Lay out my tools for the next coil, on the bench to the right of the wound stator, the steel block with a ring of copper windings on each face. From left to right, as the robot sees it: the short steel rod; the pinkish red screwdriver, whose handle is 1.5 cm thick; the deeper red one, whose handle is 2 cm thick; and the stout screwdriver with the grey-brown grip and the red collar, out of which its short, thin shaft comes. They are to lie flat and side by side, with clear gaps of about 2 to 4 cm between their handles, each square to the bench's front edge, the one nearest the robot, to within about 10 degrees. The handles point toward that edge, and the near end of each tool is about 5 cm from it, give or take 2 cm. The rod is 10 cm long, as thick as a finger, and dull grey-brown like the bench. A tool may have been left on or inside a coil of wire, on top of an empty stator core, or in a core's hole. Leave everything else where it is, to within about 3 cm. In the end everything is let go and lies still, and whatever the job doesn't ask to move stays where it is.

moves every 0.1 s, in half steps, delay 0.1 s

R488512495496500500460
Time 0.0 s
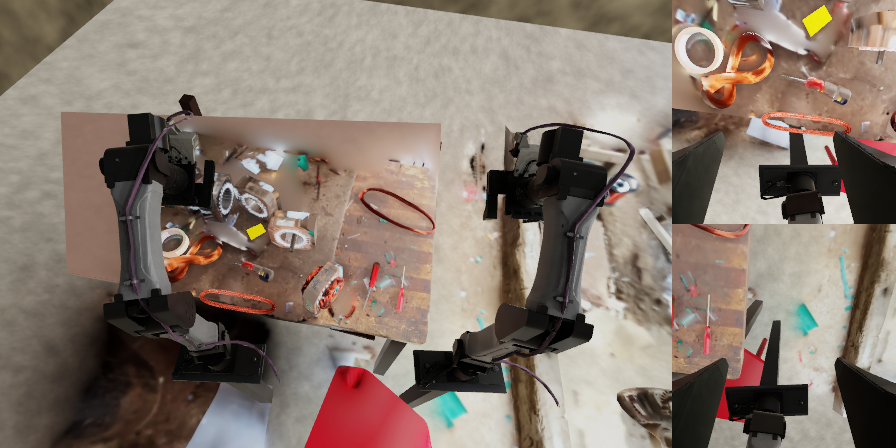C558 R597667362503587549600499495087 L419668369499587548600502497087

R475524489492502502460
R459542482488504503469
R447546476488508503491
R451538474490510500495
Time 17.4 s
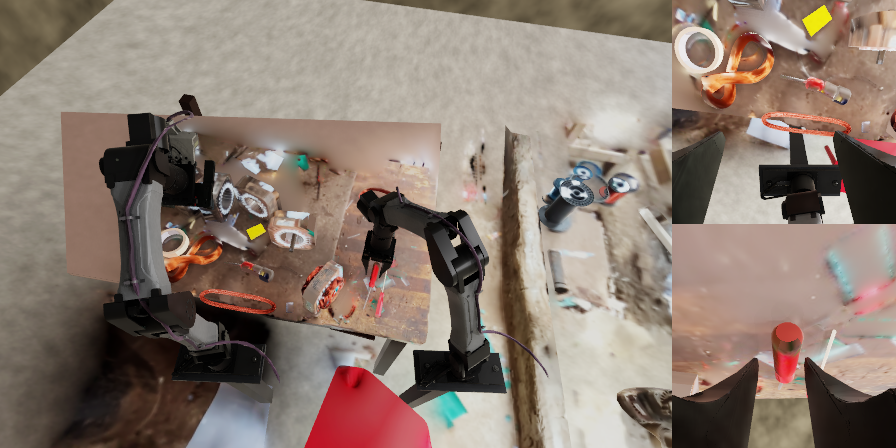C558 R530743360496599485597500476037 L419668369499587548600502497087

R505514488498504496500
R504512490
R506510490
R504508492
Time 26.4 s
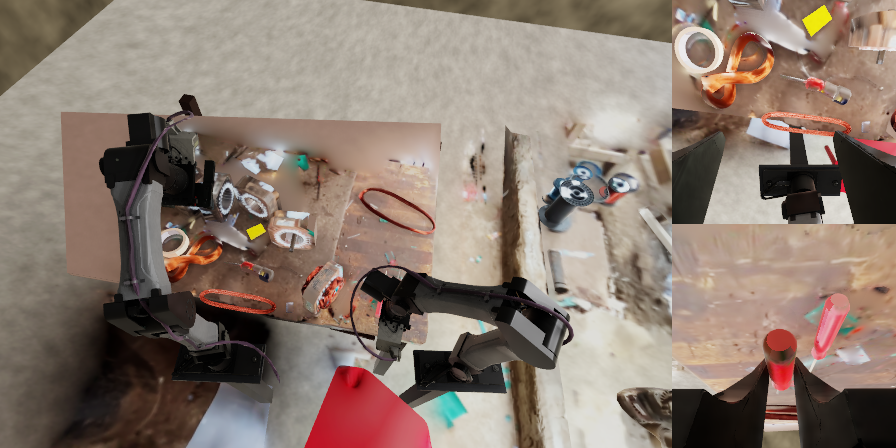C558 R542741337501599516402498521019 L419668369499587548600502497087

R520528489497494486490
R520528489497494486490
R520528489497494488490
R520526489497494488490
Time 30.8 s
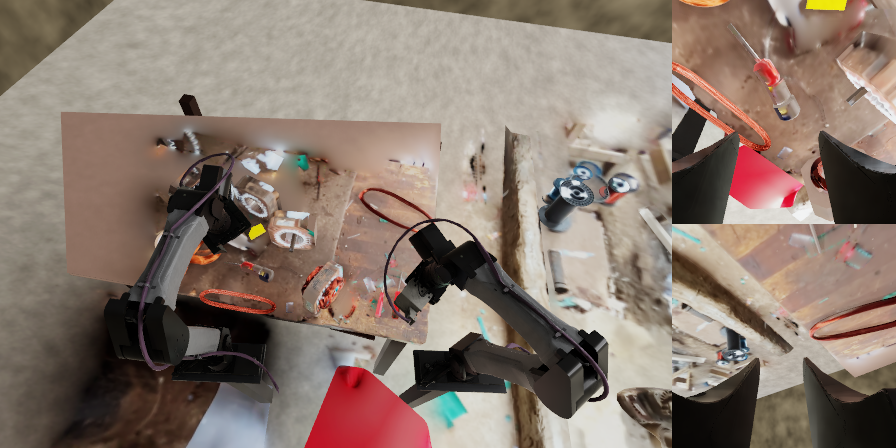C558 R565710347497597525427481566035 L435703364488594533575486565063

R573468515499548512500 L516546491504456496500
R571472513499548512500 L516548493504460496500
R571474513498546510500 L514550495504462498500
R573476513498546510500 L512550493504464498500
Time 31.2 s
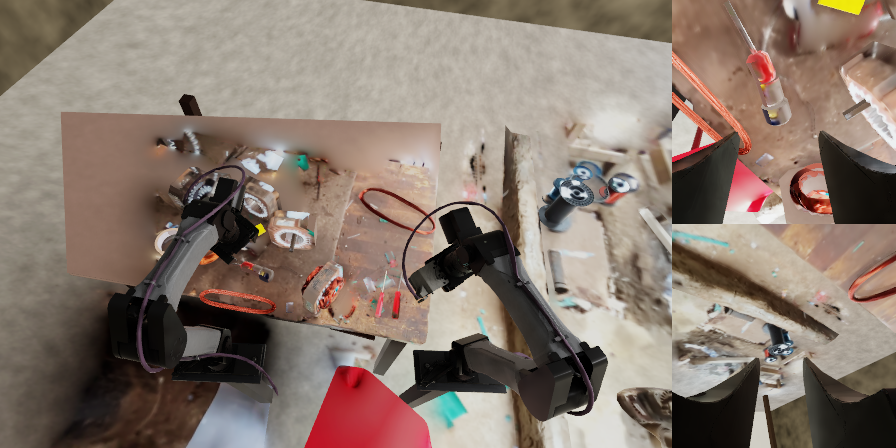C558 R579705350500597525450478584035 L439711363485594530561485578063

R573476513498546510500 L510550494504466498500
R573478513498548510500 L506550496502472500500
R573478513498548510500 L504550496502476502500
R573478513500548510500 L500548498500482502500
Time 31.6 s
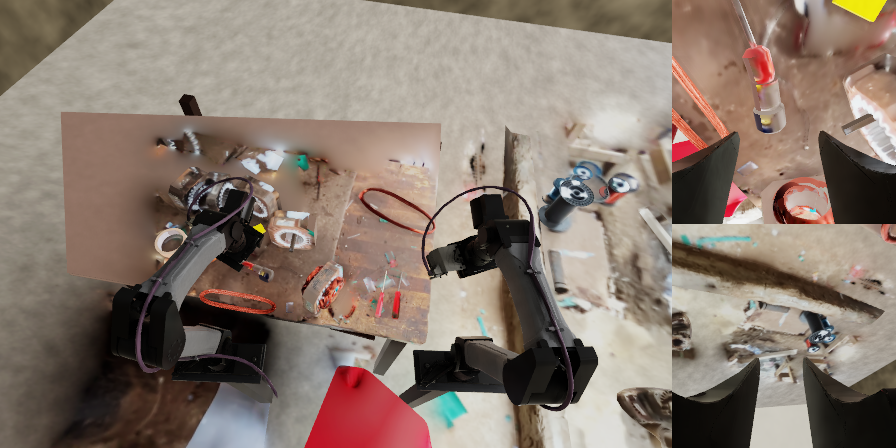C558 R593701353504597524475478594035 L441719362483594530550482585063

R575476515502548510500 L498550494498486502500
R575478513502548510500 L498544494498488504500
R575478513502548510500 L498540494498490504500
R544486508500534508500 L498528496498492504500
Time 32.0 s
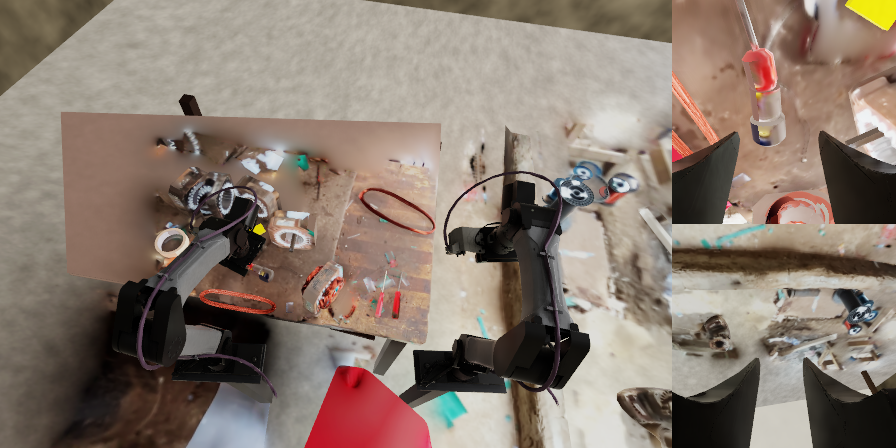C558 R607697356508597524501476597035 L442726362483594529545481588063

R540488508502530508500 L496522494498494504500
R540488506502530508500 L498518496498496504500
R546486506502532508500 L498520496498496504500
R528492503500524506500 L498516496498496504500
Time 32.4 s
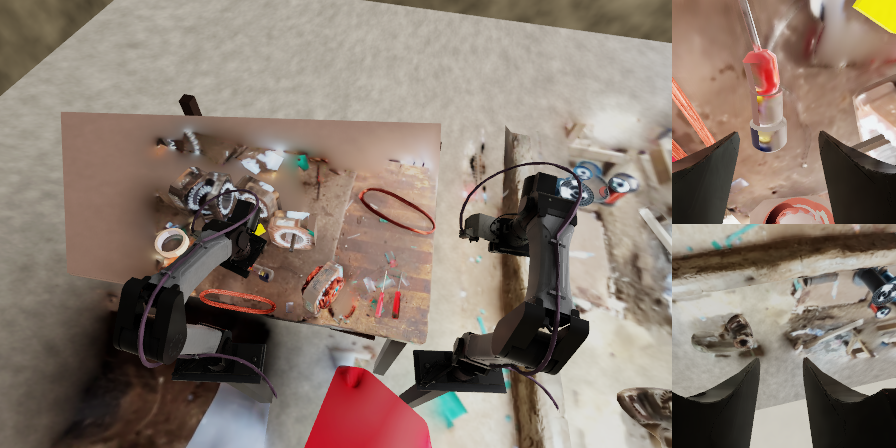C558 R616695357510597523518475595035 L442728362482594529543481588063

R522494503502520506500 L496514494498496504500
R520494501502518506500 L496512496
R522492503502520506500 L496512496
R518494503500516506500 L496512496
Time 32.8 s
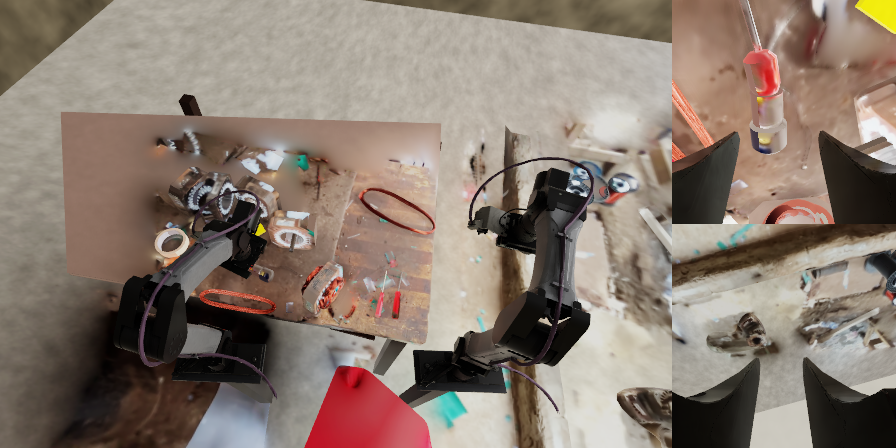C558 R620694358511597523528475593035 L442729362482594528542481589063

R516496503500516506500 L496512494
R516496501502514506500 L496510496
R514496501502514506500 L498506498
R514494501502514504500
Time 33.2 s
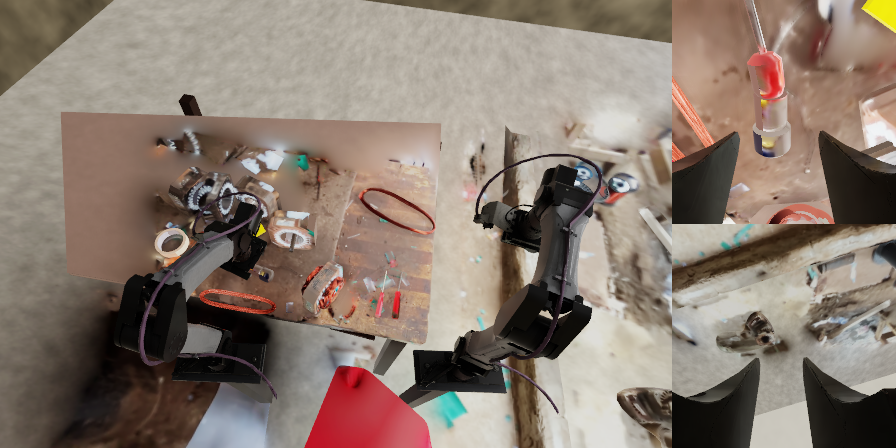C558 R624693359511597523534475591035 L441730361481594528542482589063

R508496502500510504500
R504500498500508504500
R502500498500506504500
hold
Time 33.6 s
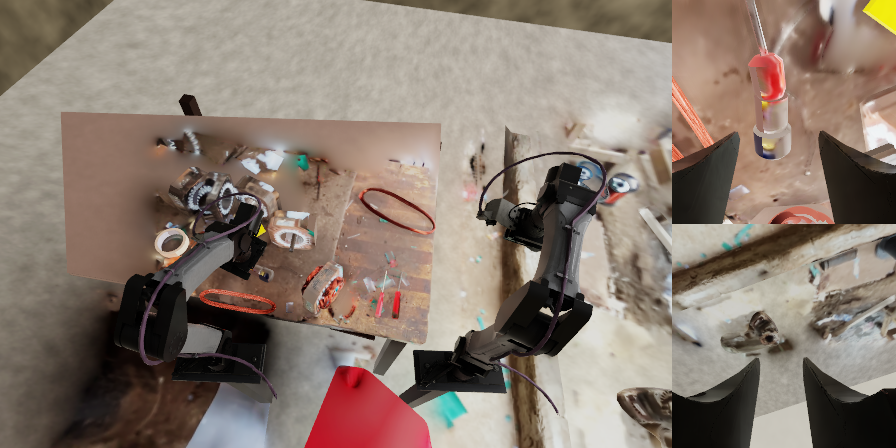C558 R625692359512597523537475589035 L441730361480594528541483589063

hold
hold
hold
hold
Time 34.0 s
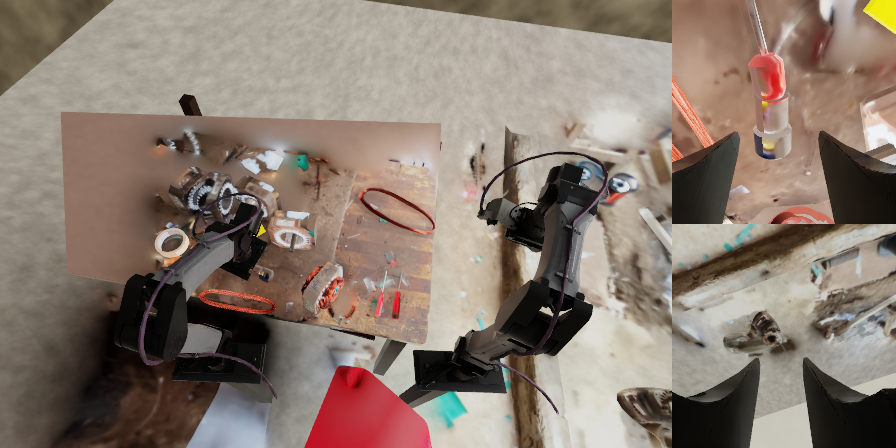C558 R625692359511597522539475589035 L441730361480594528541483589063

hold
hold
L500516502
L500534502
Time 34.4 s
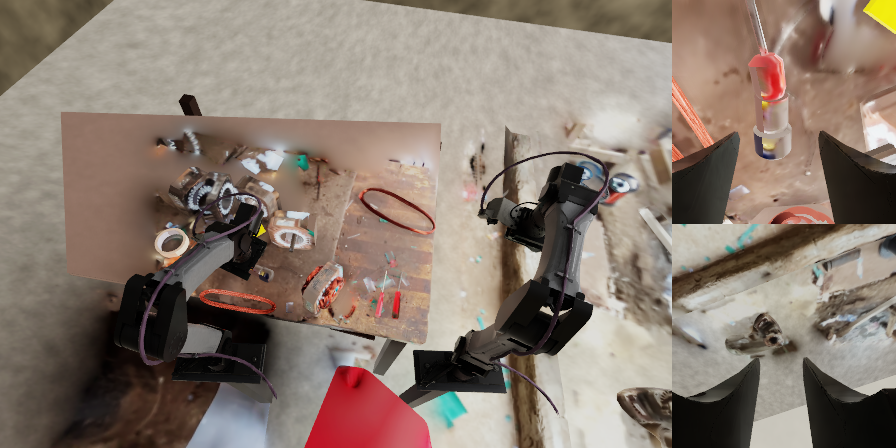C558 R625692359511597523540475588035 L441730361480594528541482589063

L498546498498502502500
L496548494
L496540496
L498532496
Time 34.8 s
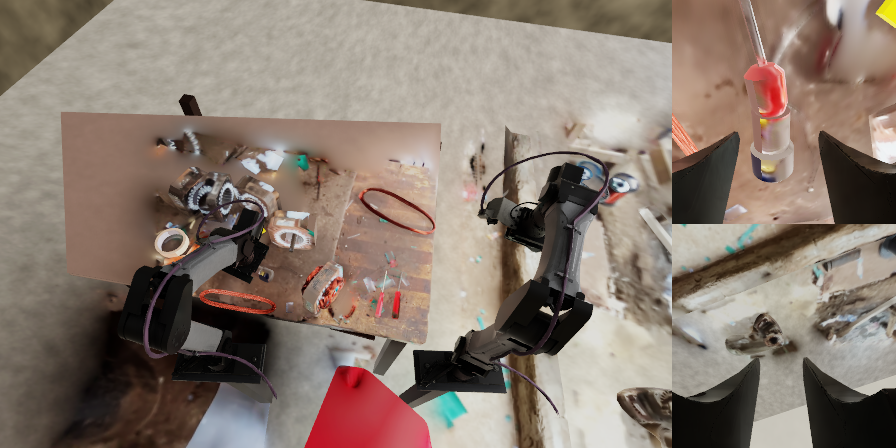C558 R625692359511597523540475588035 L442738362480594529541482589063

L498522496
L498514498
L498506498498502502494
L498502500500502502494
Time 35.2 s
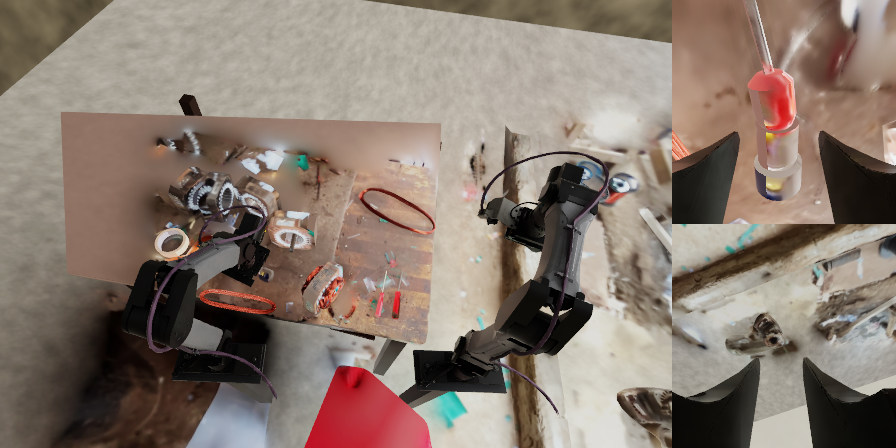C558 R625692359511597523540475588035 L441742361480594528541482589062

hold
hold
hold
hold
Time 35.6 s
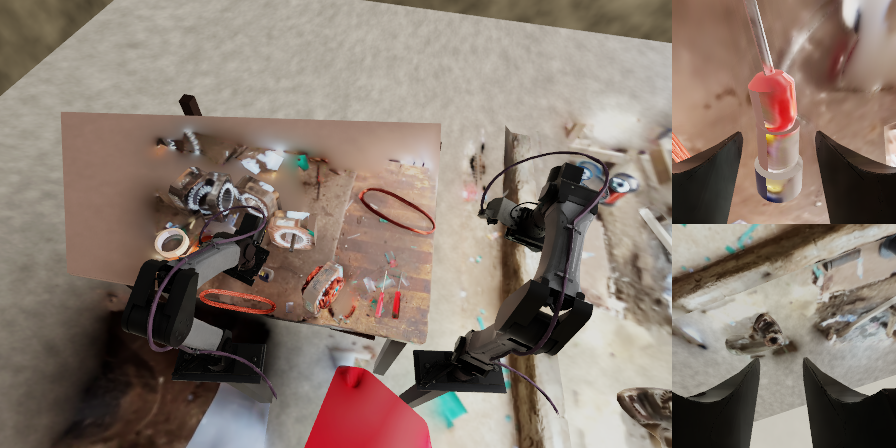C558 R625692359511597523540475588035 L441742361480594528542483589058

L498500500500502502494
L498500500500500500494
hold
hold
hold
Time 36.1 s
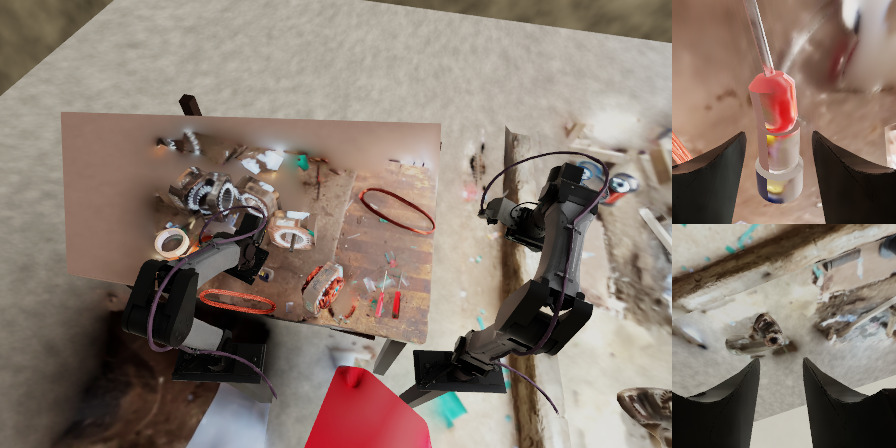C558 R625692359511597523540475588035 L441742361479594528542483589052

hold
L500498500500500500460
L500498500500500500460
L500498500500500500465
L500498500500500500467
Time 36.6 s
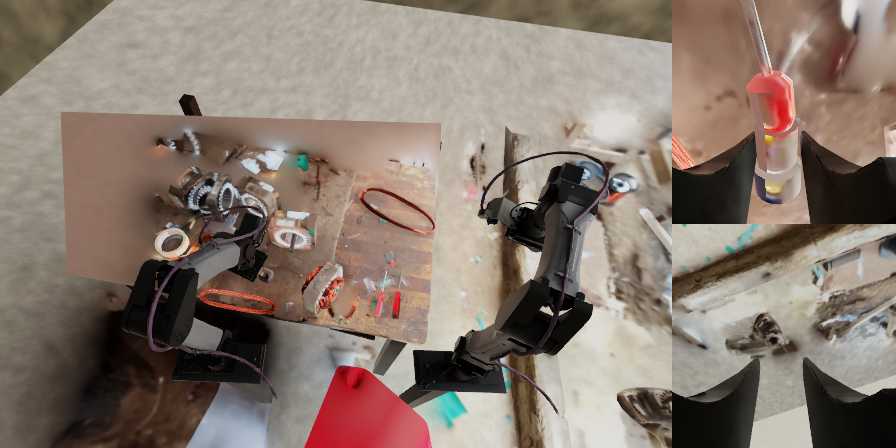C558 R625692359511597523540475588035 L441742361479594528542483589034

L500500500500500500467
L500498500500500500467
L500490500502500500490
L500480502506500498490
L502460504510500498490
L502442506512500495490
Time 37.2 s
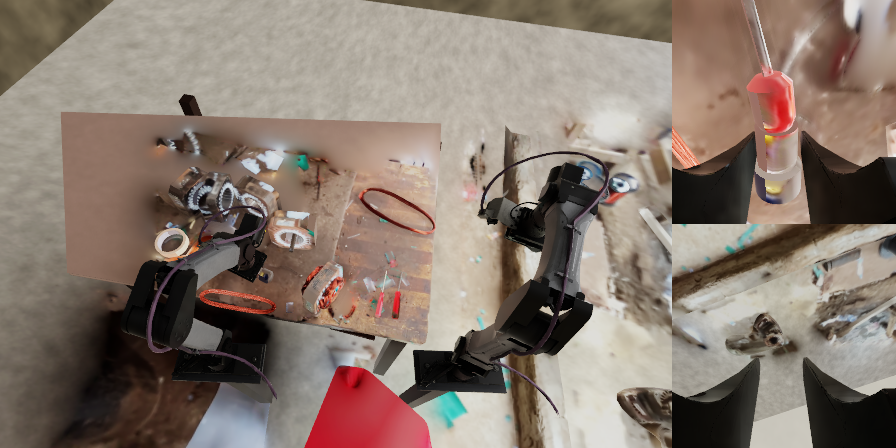C558 R625692359511597523540475588035 L441741361479594528542483589034

L502432510510500498490
L507424520512500495490
L509436530514500495490
L509454528514500495490
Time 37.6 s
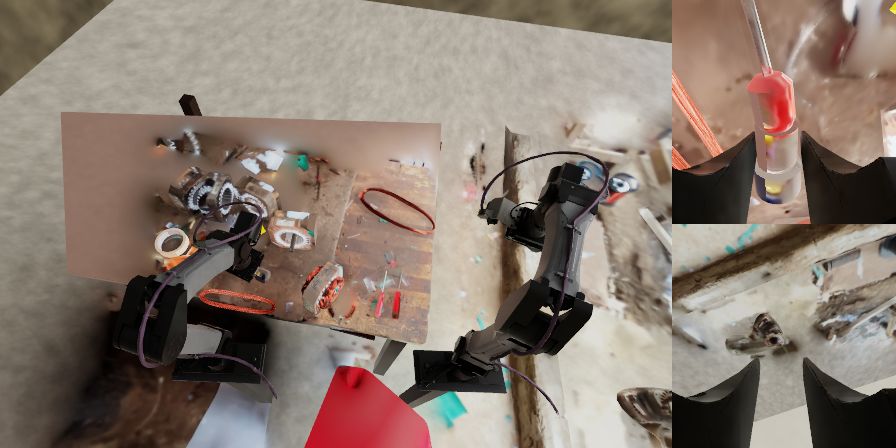C558 R625692359511597523540475588035 L440734359479594528542482589034

L507472522510500498490
L507476518508500498490
L507476520508500498490
L507476520508500498490
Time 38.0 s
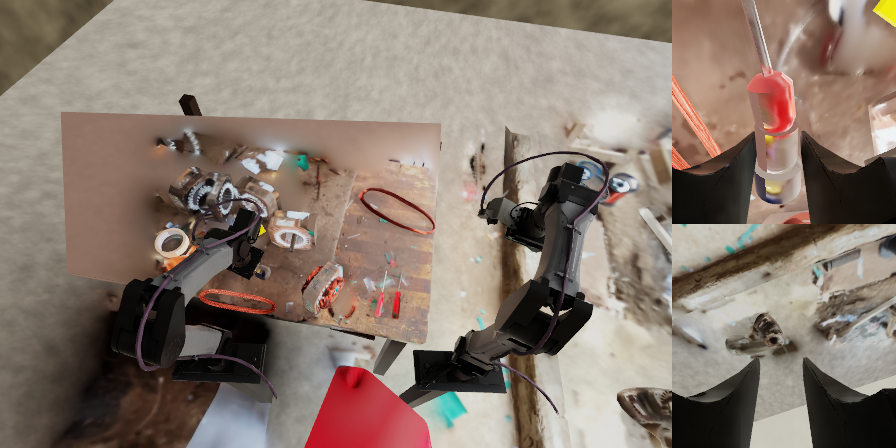C558 R625692359511597523540475588035 L441732360480593530542481589034

L505478518508500498490
L502486510
L502492504
hold
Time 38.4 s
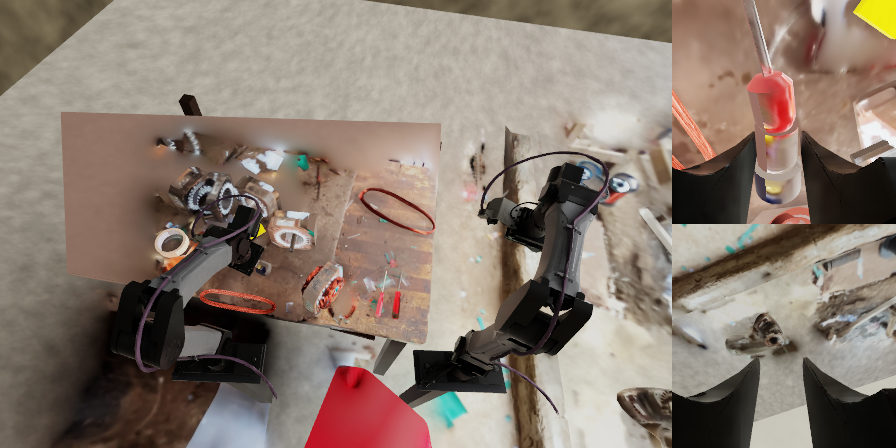C558 R625692359511597523540475588035 L441730362481593533542478588034

hold
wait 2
L514490499498504500490
L528480497496508498490
L552464498496516498490
